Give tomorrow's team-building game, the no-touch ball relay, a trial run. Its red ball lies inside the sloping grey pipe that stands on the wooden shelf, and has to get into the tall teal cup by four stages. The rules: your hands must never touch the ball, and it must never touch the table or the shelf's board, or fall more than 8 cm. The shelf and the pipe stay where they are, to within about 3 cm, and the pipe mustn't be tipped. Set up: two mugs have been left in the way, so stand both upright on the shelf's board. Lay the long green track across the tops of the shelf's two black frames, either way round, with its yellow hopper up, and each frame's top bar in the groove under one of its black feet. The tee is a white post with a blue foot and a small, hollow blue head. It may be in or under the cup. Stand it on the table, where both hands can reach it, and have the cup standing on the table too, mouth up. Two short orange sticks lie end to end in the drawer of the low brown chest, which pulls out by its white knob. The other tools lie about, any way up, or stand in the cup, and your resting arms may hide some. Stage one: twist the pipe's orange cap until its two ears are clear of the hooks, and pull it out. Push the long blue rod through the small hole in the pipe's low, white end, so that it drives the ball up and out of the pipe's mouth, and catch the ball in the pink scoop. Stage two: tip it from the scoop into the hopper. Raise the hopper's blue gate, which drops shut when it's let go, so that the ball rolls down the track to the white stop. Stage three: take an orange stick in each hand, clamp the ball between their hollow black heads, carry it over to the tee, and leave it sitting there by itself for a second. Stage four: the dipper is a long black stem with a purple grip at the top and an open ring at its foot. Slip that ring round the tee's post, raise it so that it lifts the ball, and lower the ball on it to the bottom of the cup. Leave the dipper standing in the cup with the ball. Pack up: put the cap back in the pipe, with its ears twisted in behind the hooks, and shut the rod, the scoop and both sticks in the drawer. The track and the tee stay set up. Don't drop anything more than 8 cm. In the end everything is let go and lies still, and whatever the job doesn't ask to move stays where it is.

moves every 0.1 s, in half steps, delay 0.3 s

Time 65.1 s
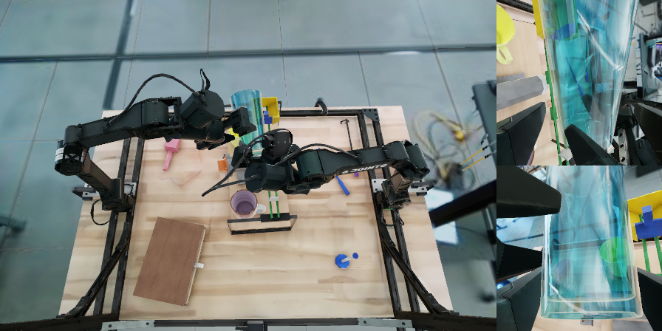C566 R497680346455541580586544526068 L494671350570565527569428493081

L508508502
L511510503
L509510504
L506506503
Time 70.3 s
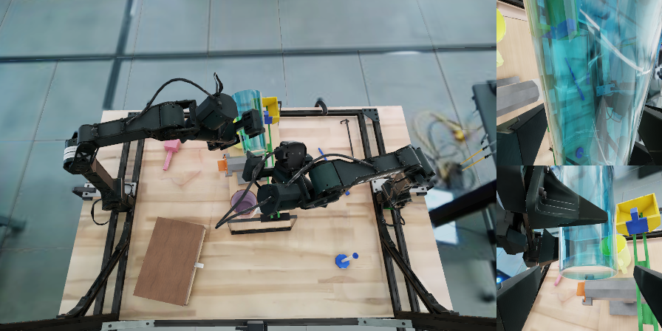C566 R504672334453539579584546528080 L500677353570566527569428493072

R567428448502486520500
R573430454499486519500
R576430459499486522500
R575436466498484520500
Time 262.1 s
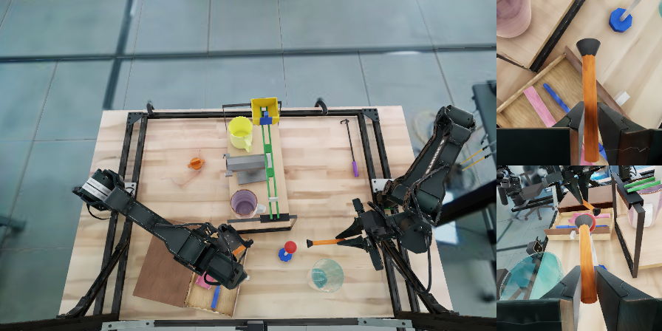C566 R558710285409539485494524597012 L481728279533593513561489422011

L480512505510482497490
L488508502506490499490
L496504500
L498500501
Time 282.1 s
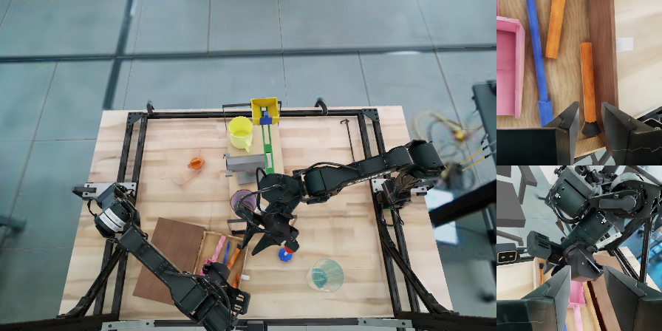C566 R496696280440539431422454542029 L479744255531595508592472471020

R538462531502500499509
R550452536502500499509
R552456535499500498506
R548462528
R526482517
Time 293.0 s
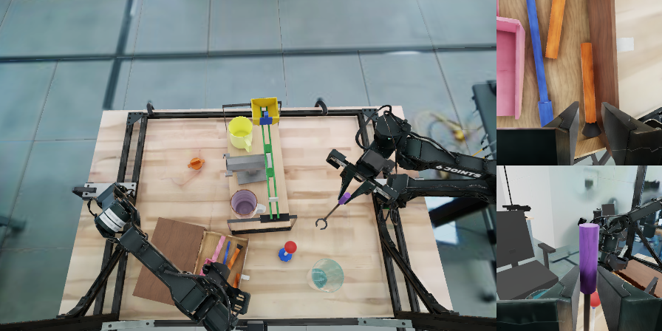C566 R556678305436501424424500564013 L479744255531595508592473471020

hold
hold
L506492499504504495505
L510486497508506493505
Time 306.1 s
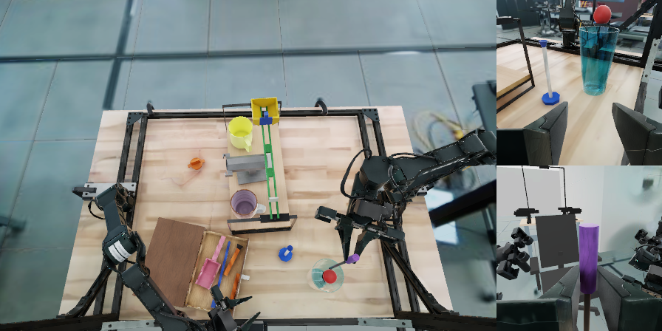C566 R552672270466501406406500534013 L498726246585524548549498413040

R500522500
R500526500
R498522501
R498522501
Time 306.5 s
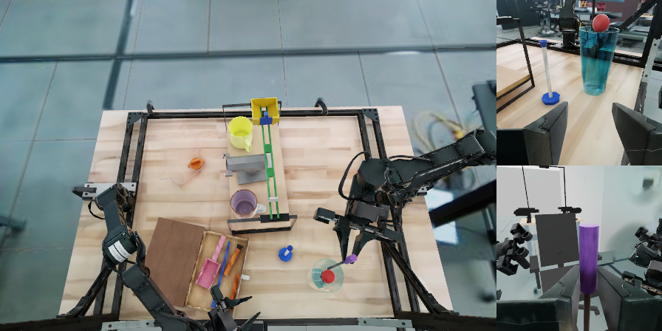C566 R552676271466500406406500534013 L498726246585524548549498413040

R501526502
R500524500
R498522501
R500526500
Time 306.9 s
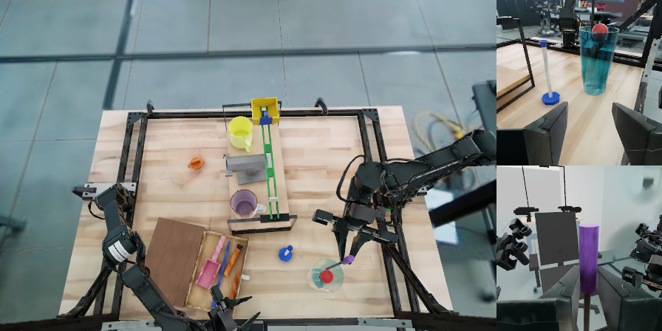C566 R552680271466500406406500534013 L498726246585524548549498413040

R500522500
R498522501
R498526501
R500522500
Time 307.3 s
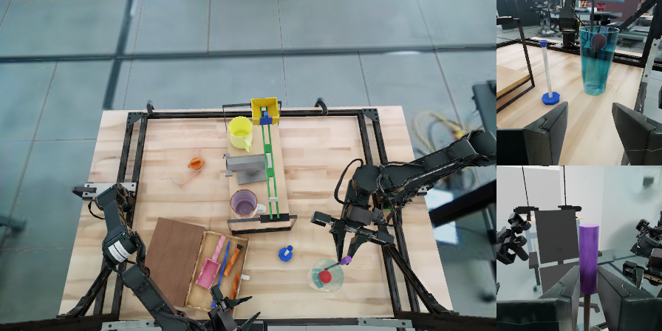C566 R552685271466500406406500534013 L498726246585524548549498413040

R500522500
R500526500
R500522500
R500522500
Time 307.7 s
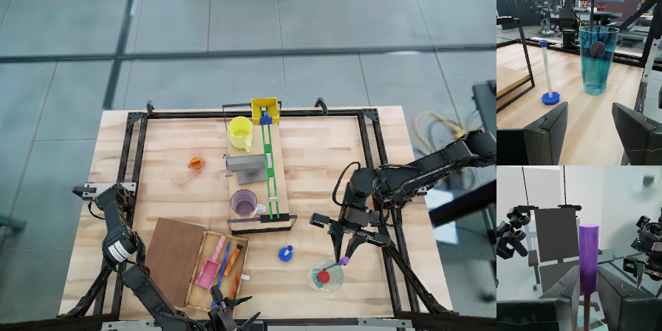C566 R552689271466500406406500534013 L498726246585524548549498413040

R500526500
R499522498
R499522498
R500526500
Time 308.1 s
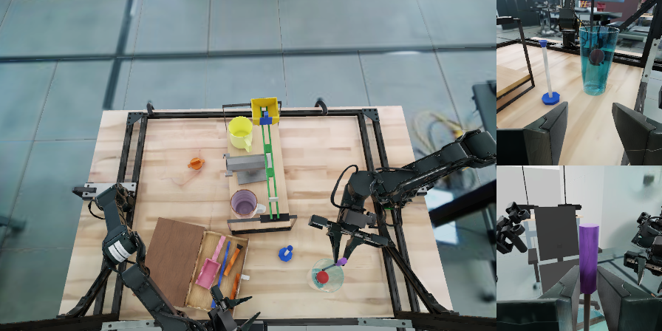C566 R552695271466500406406500534013 L498726246585524548549498413040

R500524500
R500520500
R500520500
R500522500
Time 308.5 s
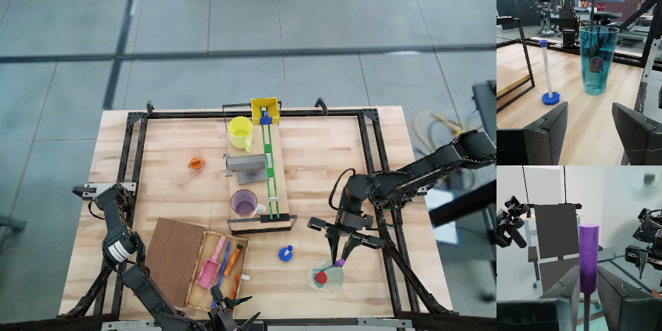C566 R552699271467500406406500533013 L498726246585524548549498413040

R500514500
R500512500
R500514500
R500516500
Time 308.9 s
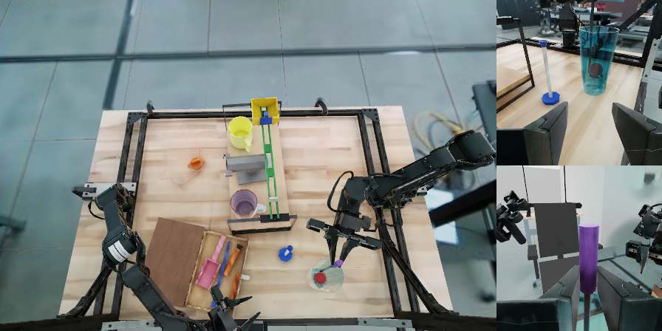C566 R552703271467500406406499533013 L498726246585524548549498413040

R500514500
R500512500
R500508500
R500508500
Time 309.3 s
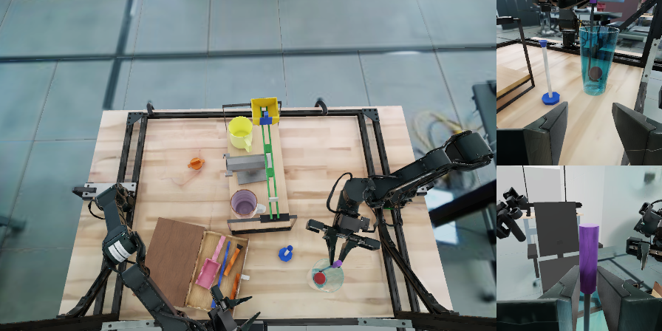C566 R552705271467500406406500533013 L498726246585524548549498413040

R498508501
R498510501
R500510500
R500510500
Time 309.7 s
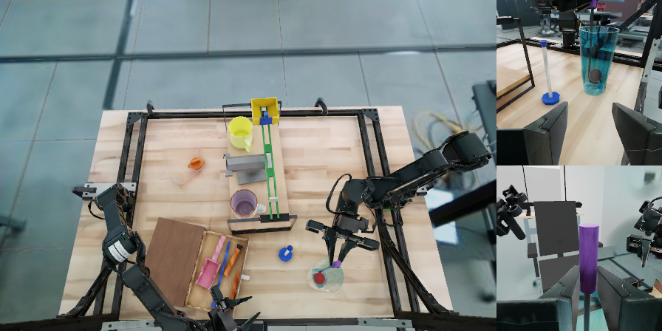C566 R552707271467500406406500533013 L498726246585524548549498413040

R499508498
R500508500
R500506500
R500508500
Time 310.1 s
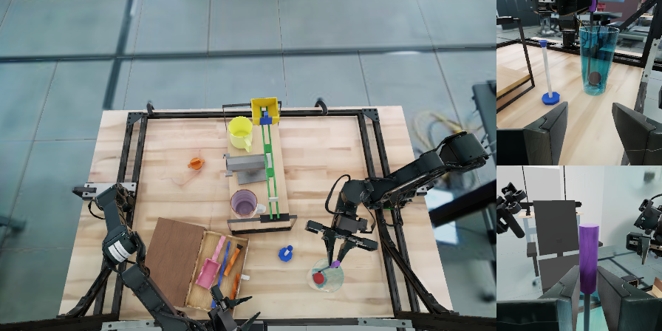C566 R552709271466500406406500534013 L498726246585524548549498413040

R500508500
R500510500
R500508500
R498506501
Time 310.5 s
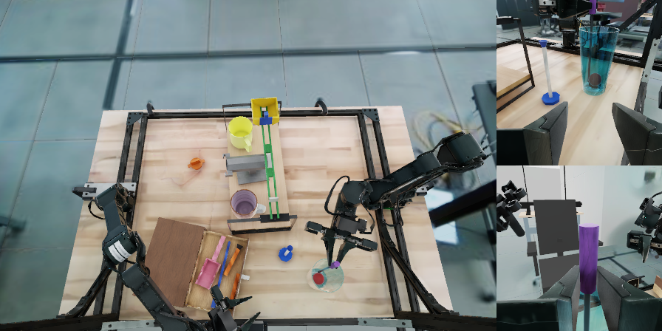C566 R552710271467500406406500533013 L498726246585524548549498413040

R500504500500500500518
R500502500500500500518
R500500500502500499515
hold
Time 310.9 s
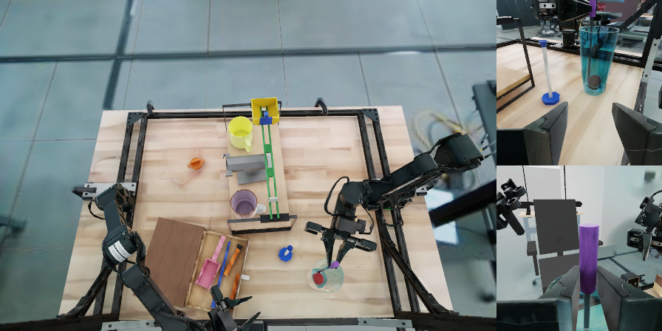C566 R552711271467500406406499533014 L498726246585524548549498413040

hold
hold
hold
hold
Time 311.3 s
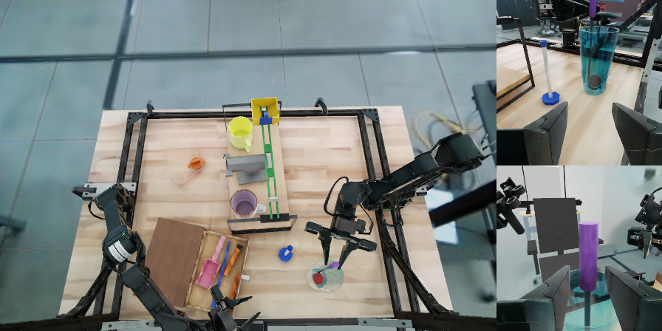C566 R552711271467501406406500533030 L498726246585524548549498413040

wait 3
R502494512
R510474538
R519462558
R523468549
R513484523
R505496504
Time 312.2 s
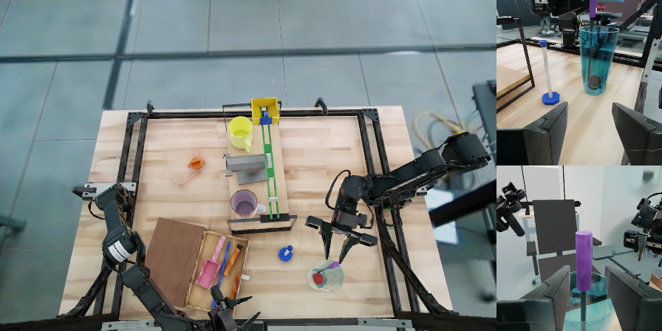C566 R553708276466501406406500534030 L498726246585524548549498413040

hold
hold
hold
hold
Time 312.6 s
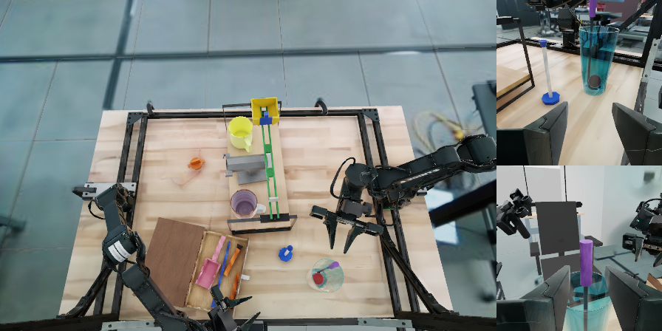C566 R556704281467501406406500533030 L498726246585524548549498413040

L501502502501500502500
L507508508501502511500
L512516514503506521500
L518524520504508532500
L520530523507512540500
L519536529507516549500
L513540532504520555500
L505538534500520557500
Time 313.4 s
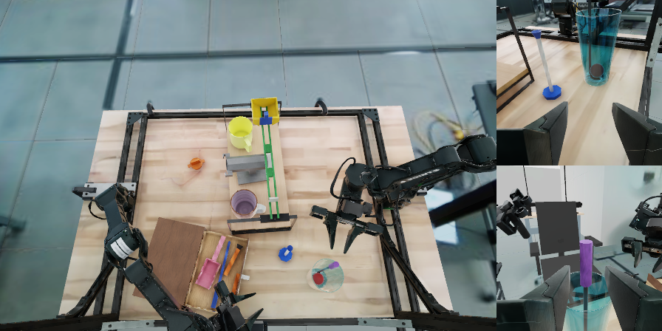C566 R556704281467501406406500533030 L501730249581537545546507411040

L498534533499524558500
L488532532495526560500
L480526530492528558500
L474518527487528554500
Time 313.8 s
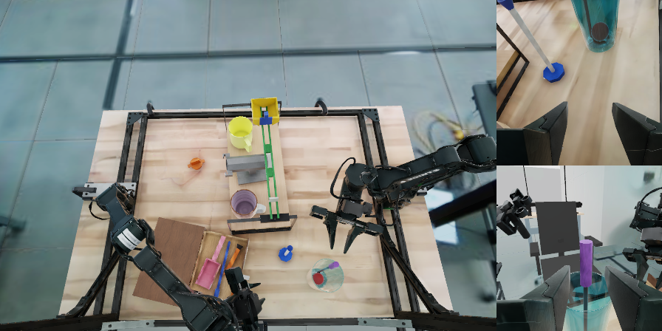C566 R556704281467501406406500533030 L503737255567565536528524407040

L472510523482526549500
L469502518480526546500
L468496513481524539500
L471492510480520530500
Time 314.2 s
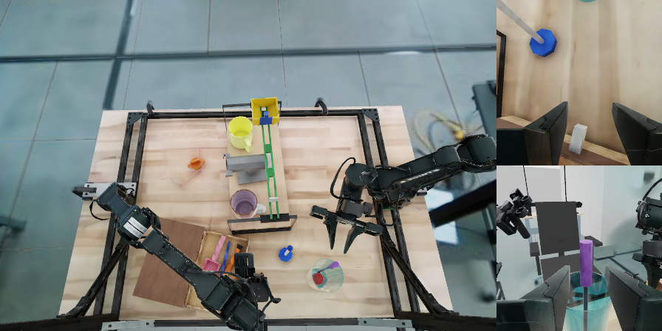C566 R556704281467501406406500533030 L499741261541589520501522402040

L476490507482518524500
L481492504485512518500
L489494504492508509500
L497498502
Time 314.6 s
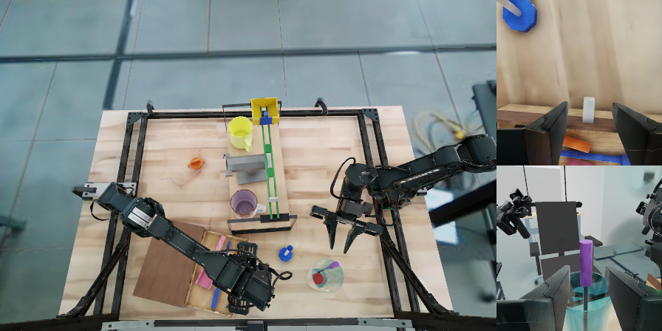C566 R556704281467501406406500533030 L494740264519598502483505402040

hold
hold
hold
hold
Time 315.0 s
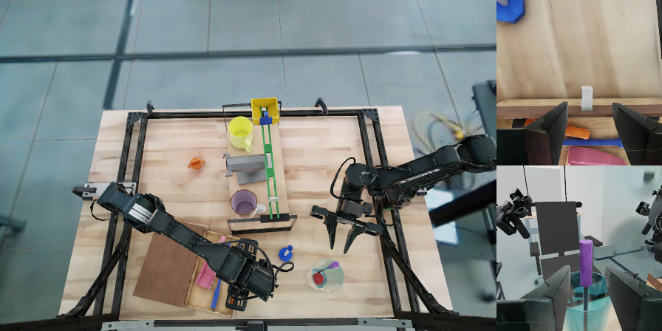C566 R556704281467501406406500533030 L492738265512599496479498402040

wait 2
L502510499
L503520498
L508526498
L506528499
L504530500
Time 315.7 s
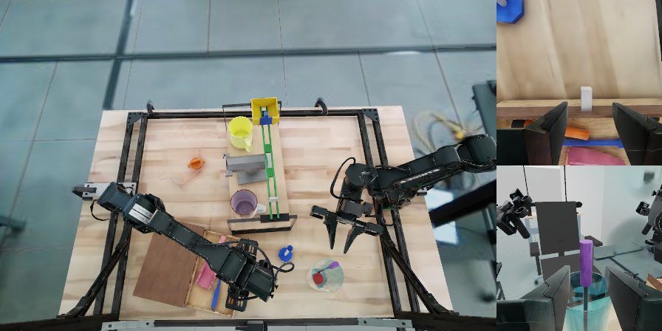C566 R556704281467501406406500533030 L493740265512599496478498402040

L504528500
L504524500
L504520500
L502512499500500500460
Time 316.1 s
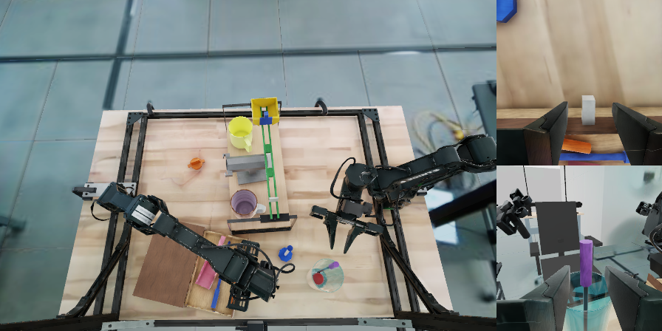C566 R556704281467501406406500533030 L494745265512599496478499402040

L500506500500500500460
L500500500500500500473
L500500500500500500489
L500500500500500500489
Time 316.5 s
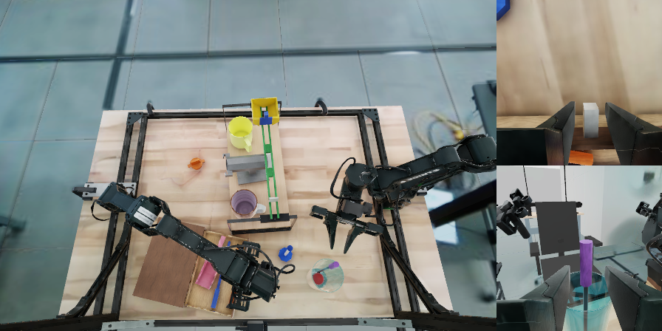C566 R556704281467501406406500533030 L494748265512599496478499402020

L500500500500500500489
L489500501
L477502504
L477502504
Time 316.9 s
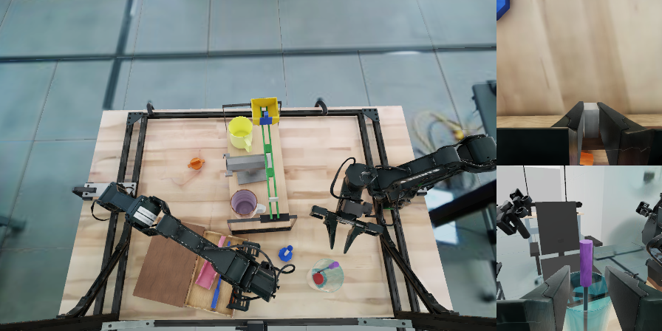C566 R556704281467501406406500533030 L494748265512599496478499402012

L477502504
L473502506
L476502507
L478502506
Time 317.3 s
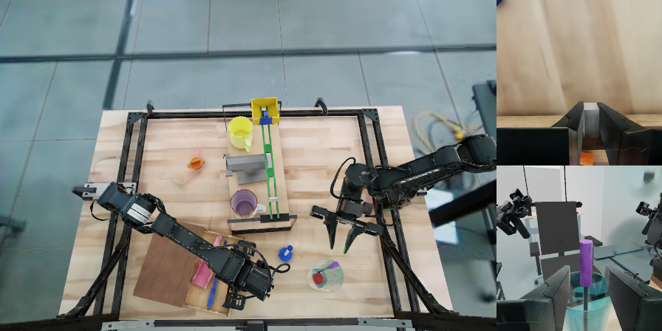C566 R556704281467501406406500533030 L490748265512599496478499402012

L473502506
L475502505
L475502505
L473502506
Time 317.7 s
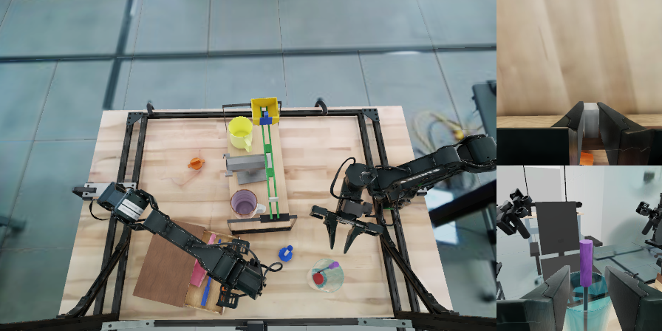C566 R556704281467501406406500533030 L486748266512599496478499402012

L478502506
L478502506
L473502506
L476502507
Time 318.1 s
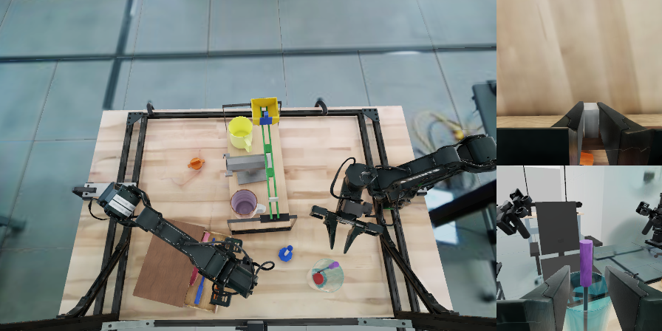C566 R556704281467501406406500533030 L480749268512599496479498402012

L475502505
L472502504
L475504505
L476502507501500502490
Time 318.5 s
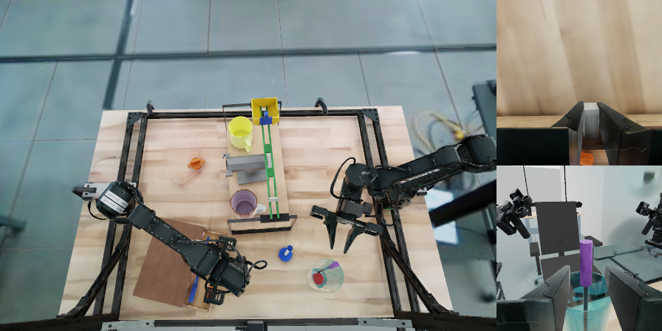C566 R556704281467501406406500533030 L476749269512599496479498402012

L474502508
L475502505
L478502506
L480502505
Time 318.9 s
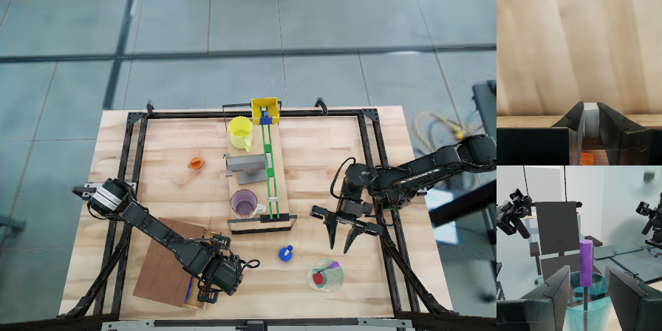C566 R556704281467501406406500533030 L471749270512599496479499402012

L480502505
L481502504
L489502504
L490502503
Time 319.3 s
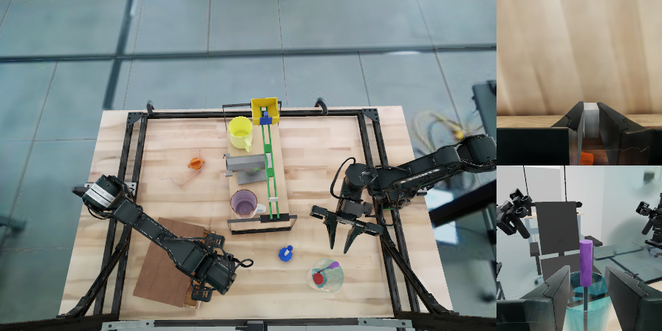C566 R556704281467501406406500533030 L467749271512599496479499402012

L488502502
L486502503
L486502503
L490502503
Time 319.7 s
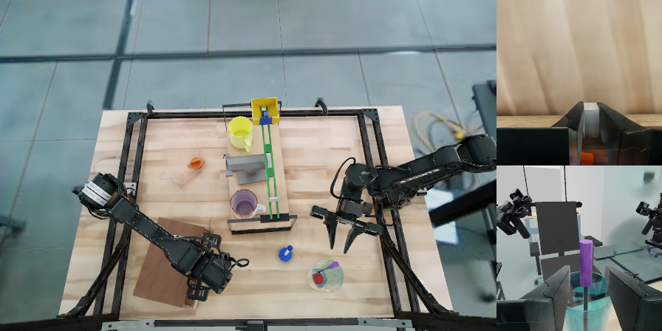C566 R556704281467501406406500533030 L465749271512599496479499402012

L490502503
L490502503
L490502503
L489502501
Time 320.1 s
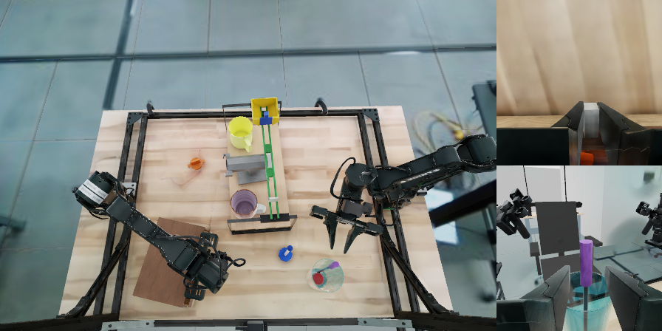C566 R556704281467501406406500533030 L462749272512599496479499402012

L488502502
L488502502
L489502504
L490502503
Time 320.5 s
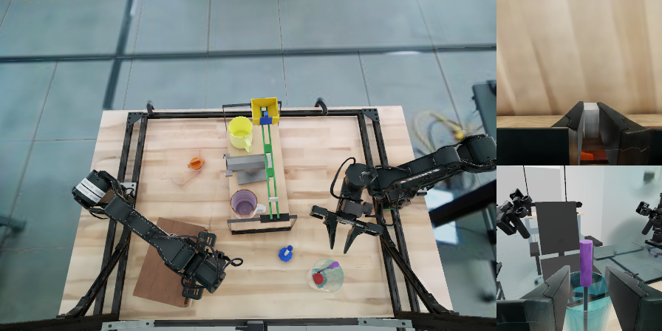C566 R556704281467501406406500533030 L461749272512599496479499402012

L490502503
L497502502498500501519
L498502501499500503519
L497502499501500502515
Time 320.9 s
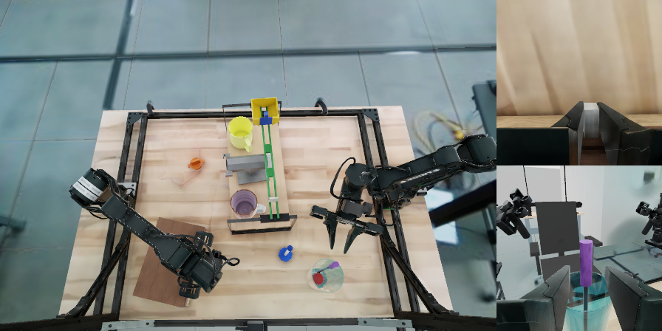C566 R556704281467501406406500533030 L459749273512599496479499402012

hold
hold
hold
hold
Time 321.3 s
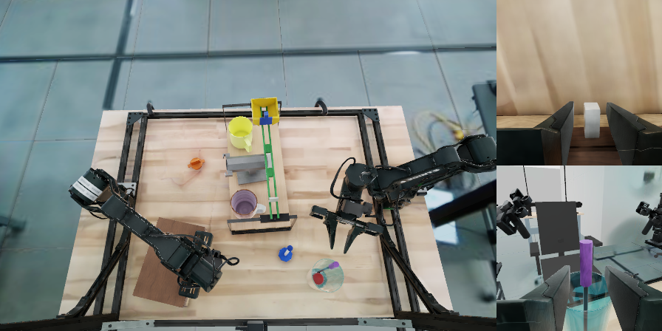C566 R556704281467501406406500533030 L458749273511599496478499402029

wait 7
L500488500
L503474501
L501454506
L500440509
L487430537
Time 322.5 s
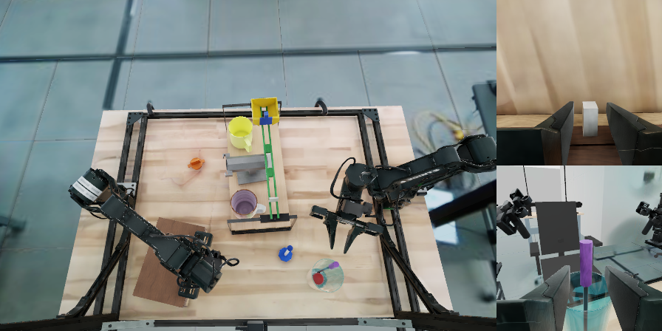C566 R556704281467501406406500533030 L458748273511599496478499402029

L473428562
L460430576500500500505
L452434578500500500505
L454446568
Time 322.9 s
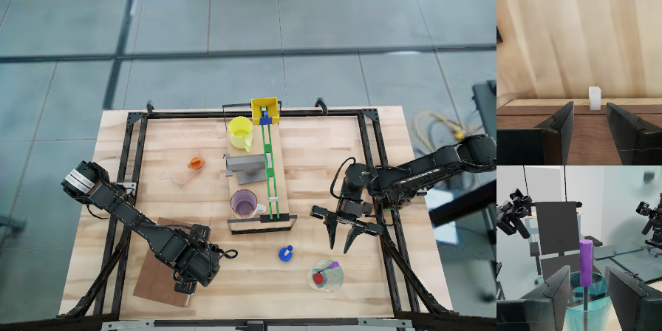C566 R556704281467501406406500533030 L457735278512599496479499402029

L455456558
L474476531
L490494510
hold
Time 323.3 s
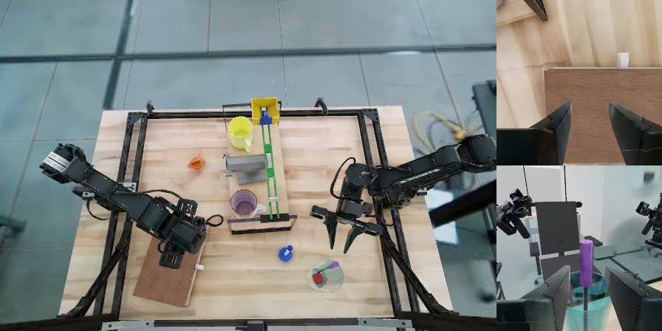C566 R556704281467501406406500533030 L449722292512599496479499402034

hold
L505502504501498502500
L514506520501494502500
L525510543501488502500
